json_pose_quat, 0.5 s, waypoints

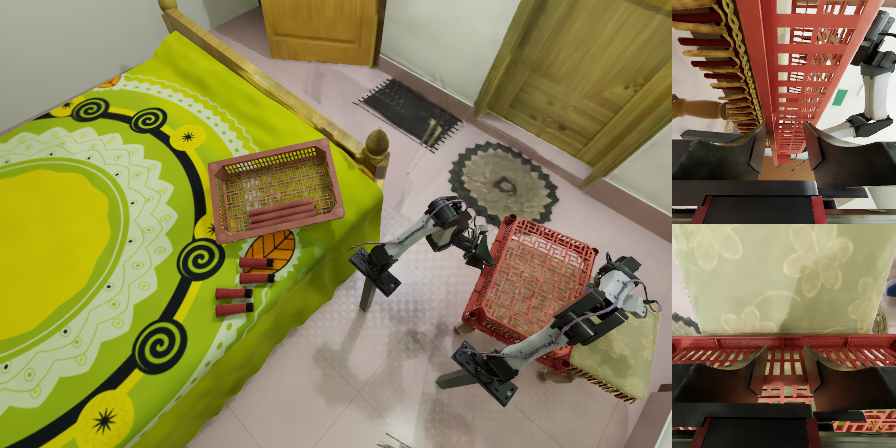R 418 -370 75, 11 -49 -87, -97 -24 1, 55. L 329 -40 28, 25 -96 -7, 5 -7 100, 56. Camera -429 23 1220, 34 35 -87, 72 -70 0
{"right": {"position": [0.418, -0.370, 0.075], "rotation": [0.165, 0.760, -0.595, 0.201], "gripper": 0.055}, "left": {"position": [0.329, -0.040, 0.028], "rotation": [0.676, 0.726, 0.103, 0.077], "gripper": 0.056}}

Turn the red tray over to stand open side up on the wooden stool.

{"right": {"position": [0.418, -0.370, 0.077], "rotation": [0.166, 0.759, -0.596, 0.203], "gripper": 0.056}, "left": {"position": [0.329, -0.039, 0.030], "rotation": [0.677, 0.725, 0.101, 0.079], "gripper": 0.000}}
